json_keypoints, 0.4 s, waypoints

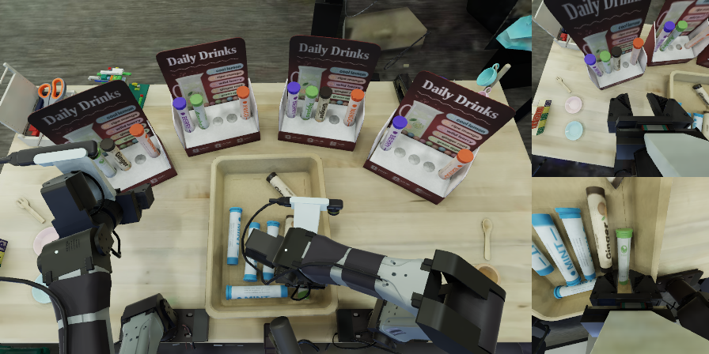R 97 -76 22, 1 -15 -99, -11 -98 15, 27. L 268 319 184, 70 10 -71, 14 -99 0, 49. Camera -13 3 844, 43 1 -90, 0 -100 -2
{"right": {"points": [95.9, -58.3, 140.8, 99.4, -53.5, 18.7, 94.2, -99.5, 25.7]}, "left": {"points": [184.7, 306.9, 269.6, 273.2, 285.2, 184.3, 263.3, 353.3, 184.4]}}

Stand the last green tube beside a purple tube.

{"right": {"points": [97.2, -57.2, 191.8, 104.3, -56.3, 71.0, 102.4, -86.5, 74.6]}, "left": {"points": [184.6, 306.9, 269.5, 273.1, 284.8, 184.1, 263.0, 353.6, 184.3]}}
